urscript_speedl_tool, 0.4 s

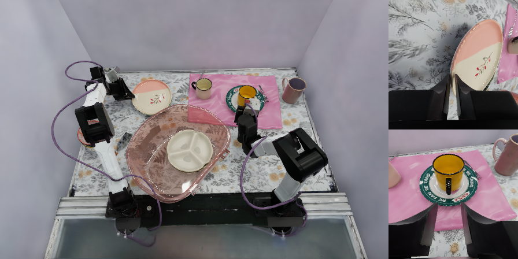R 220 850 594, 21 15 97, 98 -1 -21, 42. L -348 897 737, 48 67 57, 83 -56 -3, 8. Camera 952, -2 86 51, 100 3 0

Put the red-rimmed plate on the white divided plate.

speedl(in_tool([0.000, 0.000, 0.000, 0.00, 0.00, 0.00]), a=5) # right
rq_move(137) # right
speedl(in_tool([0.013, 0.016, -0.017, -0.04, -0.01, -0.04]), a=5) # left
rq_move(255) # left
